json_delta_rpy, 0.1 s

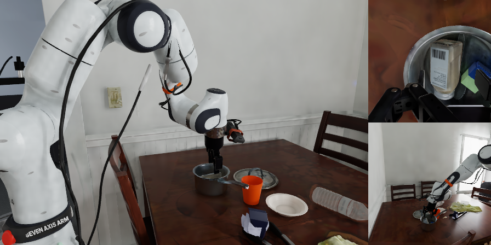R 629 -36 98, 21 17 -96, -56 -79 -26, 69. Camera -125 -592 527, 70 67 -24, 69 -73 -3

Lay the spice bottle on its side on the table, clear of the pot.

{"arm": {"position": {"x": 0.2, "y": 0.4, "z": -6.5}, "grip": 0.78}}
